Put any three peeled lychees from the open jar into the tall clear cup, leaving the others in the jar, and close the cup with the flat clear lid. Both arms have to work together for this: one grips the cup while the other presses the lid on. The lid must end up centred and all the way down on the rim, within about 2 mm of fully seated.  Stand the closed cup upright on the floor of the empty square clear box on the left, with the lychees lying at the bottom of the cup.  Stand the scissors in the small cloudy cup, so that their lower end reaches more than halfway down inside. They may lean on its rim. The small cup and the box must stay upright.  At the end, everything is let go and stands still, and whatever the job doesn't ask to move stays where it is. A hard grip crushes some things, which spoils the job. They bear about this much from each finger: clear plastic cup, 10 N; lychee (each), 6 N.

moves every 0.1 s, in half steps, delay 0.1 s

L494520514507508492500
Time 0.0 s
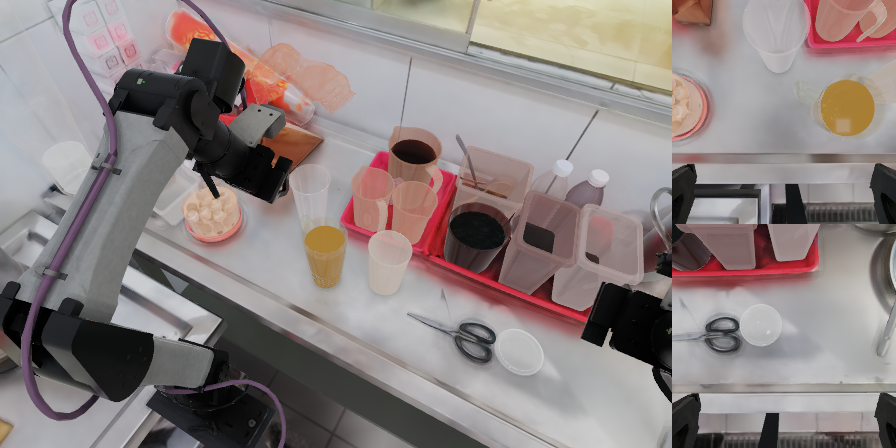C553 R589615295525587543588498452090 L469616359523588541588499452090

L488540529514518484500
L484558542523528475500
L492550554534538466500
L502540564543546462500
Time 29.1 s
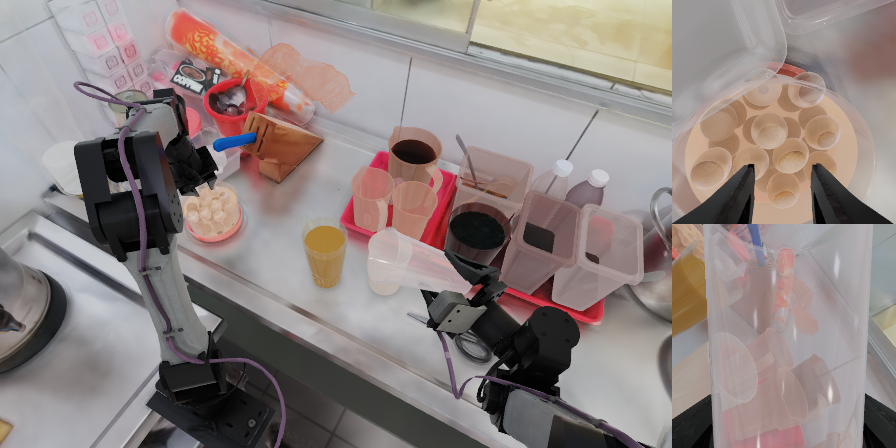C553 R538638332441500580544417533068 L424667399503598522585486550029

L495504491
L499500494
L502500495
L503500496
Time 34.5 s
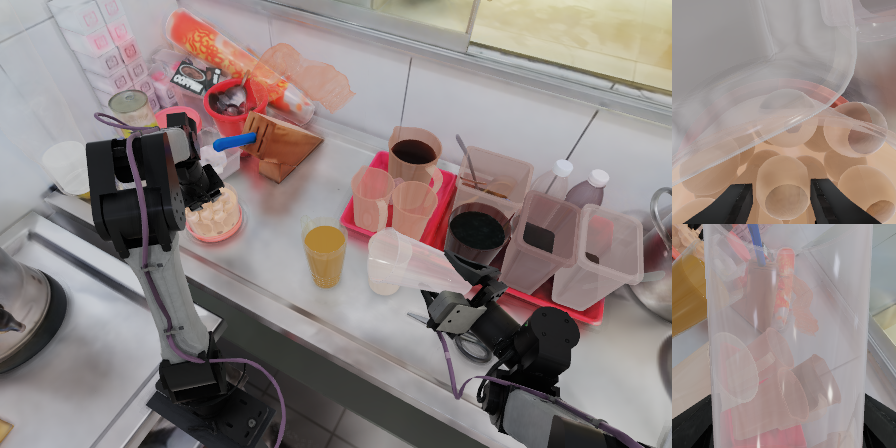C553 R538638332441501580544417533068 L422680400495597525580489559023

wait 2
L502482495
L503466489
L504446482
L503428480
L503422480
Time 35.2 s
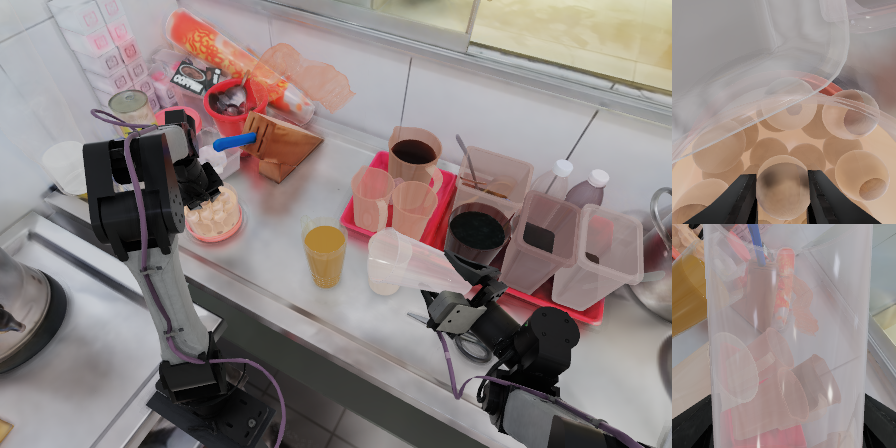C553 R538638332441501580544417533068 L422674399495597526580489558023

L504424478
L505452479
L504478482
L503496485495500498500
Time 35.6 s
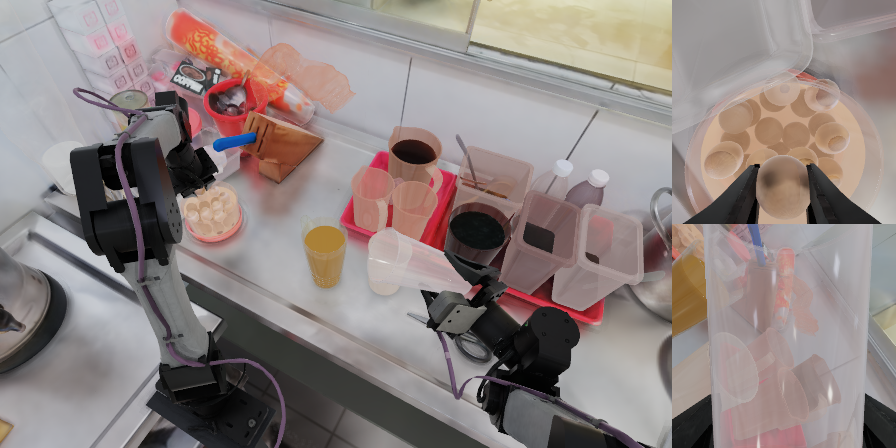C553 R538638332441501580544417533068 L423665398495596528580488558023

L501500488
L501500493
L502500495
hold
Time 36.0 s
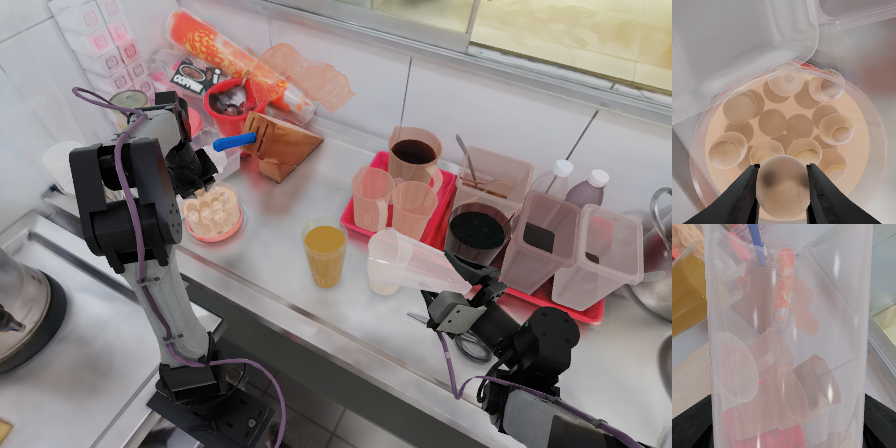C553 R538638332441501580544417533068 L423665396495597525580489559023

hold
hold
L511480486503508501500
L520460469506518499500
L535448446510532497500
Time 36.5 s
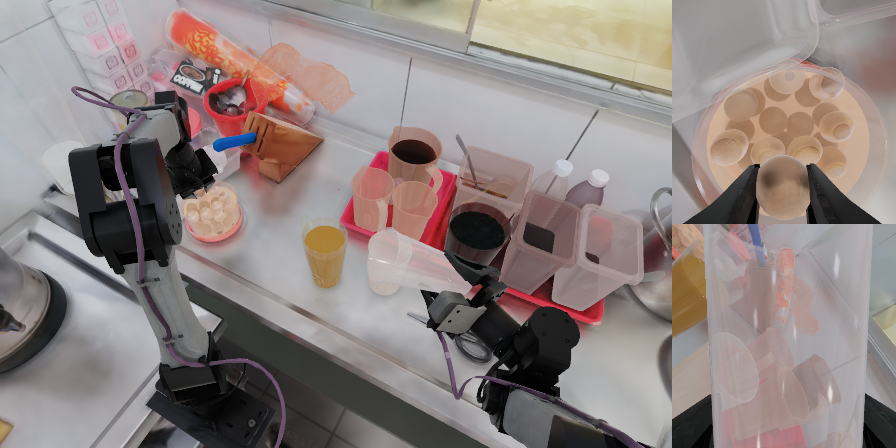C553 R538638332441501580544417533068 L423662395495596527581488557023

L547446430512544496500
L555454424511552494500
L561460426512556494500
L561464427512560494500
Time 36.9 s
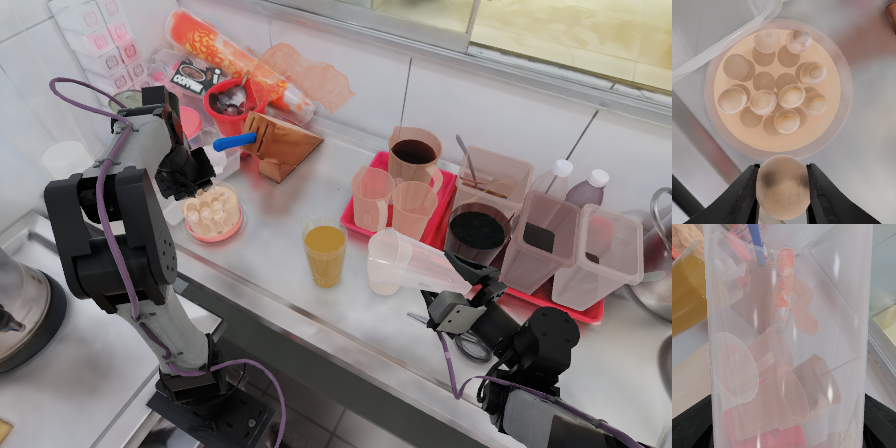C553 R538638332441501580544417533068 L430651384502593536591483538023

L563464427512560494500
L563462427512560494500
L565464426512560494500
L566468427510560493500
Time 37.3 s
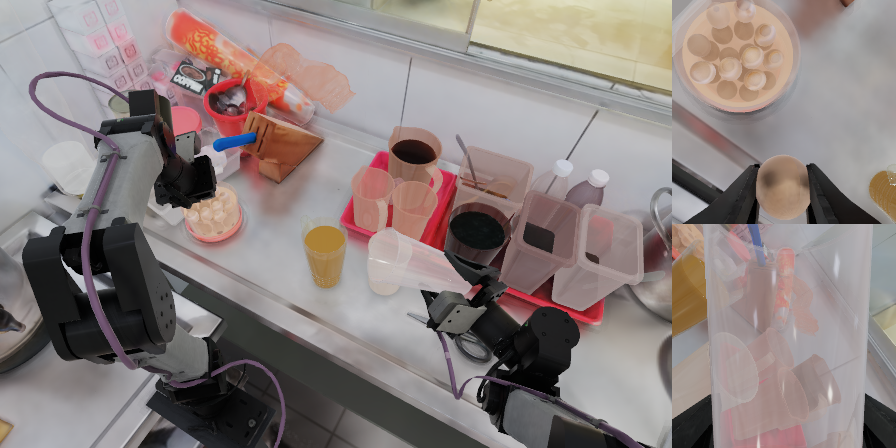C553 R538638332441501580544417533068 L438641373514589543597480510023

L568472431510560493500
L553486450505546493500
L557490450504546491500
L563488447505548493500
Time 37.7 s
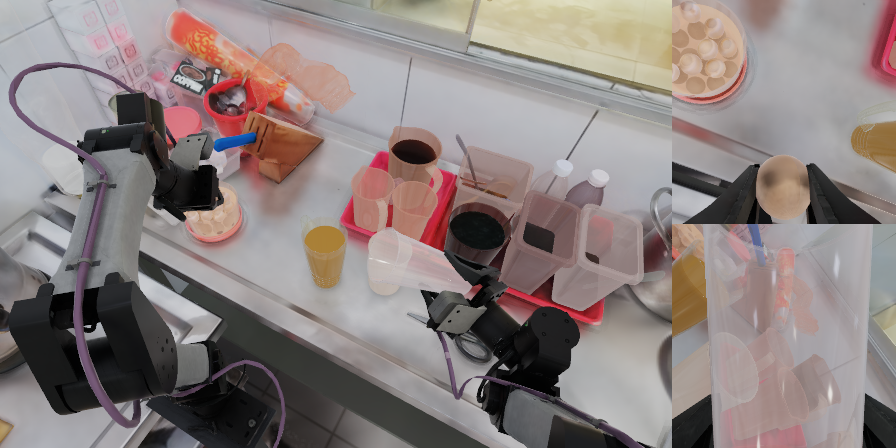C553 R538638332441501580544417533068 L445635365524586545597479489023

L553494459503540492500
L560488455507544492500
L564486453507548492500
L556490464505540493500
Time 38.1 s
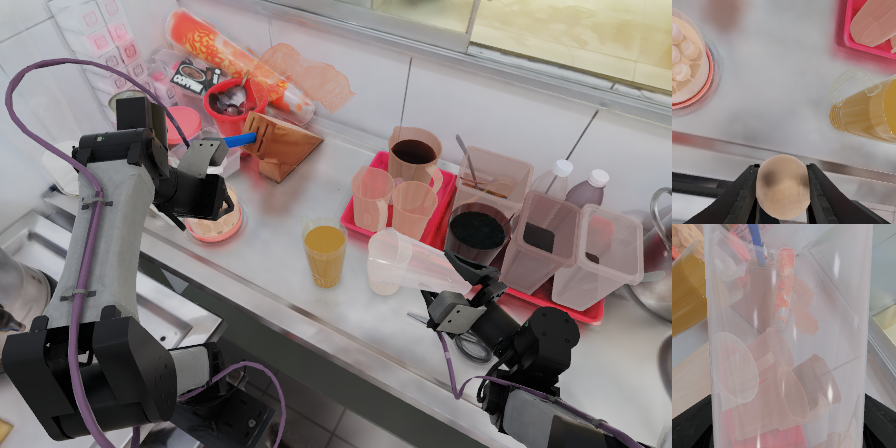C553 R538638332441501580544417533068 L452631358533584544593479470023

L560488460507542492500
L565484460509546491500
L580480454512554489500
L586478453513556491500
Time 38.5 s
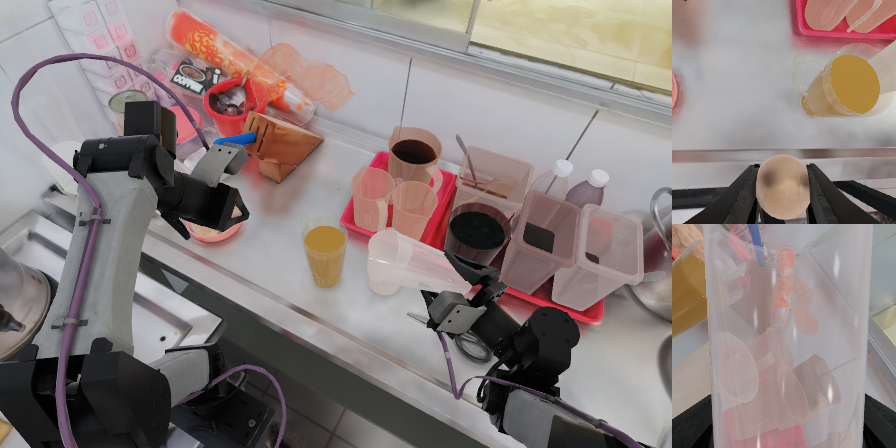C553 R538638332441501580544417533068 L460628351543581540584480450023

L589478454515556490500
L589480458515556490500
L589482463514554488500
L591484466513554491500
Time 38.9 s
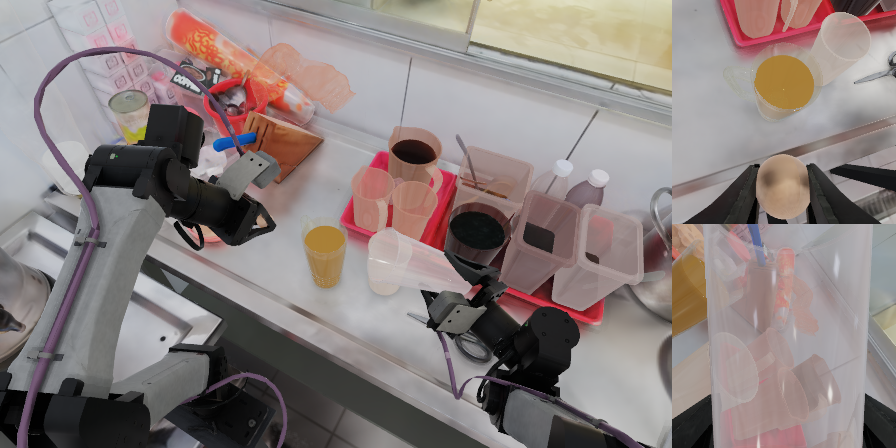C553 R538638332441501580544417533068 L473624343555577532566484427023

L591484471515552490500
L594482476517552489500
L593480479519552488500
L596480481520552487500
